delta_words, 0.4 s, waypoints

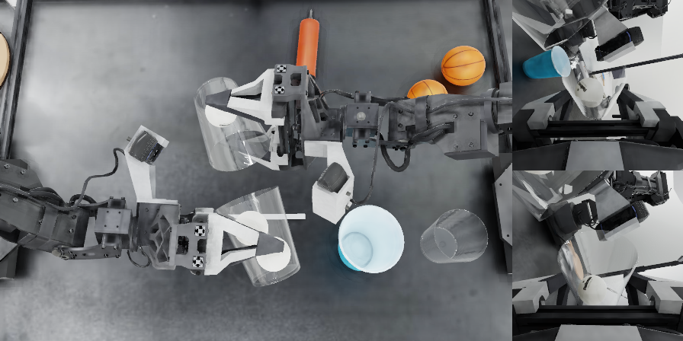R -48 575 229, -99 11 6, -9 -96 27, 67. L 6 577 86, 99 15 -3, 14 -95 -27, 67. Camera 809, -1 96 28, 100 1 0

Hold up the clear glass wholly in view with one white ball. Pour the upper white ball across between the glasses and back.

R right 6 down 2 near 12 tipaway 3 ccw 2 tipleft 1 close 2 L right 11 up 8 away 7 tipnear 2 tipright 2 close 3
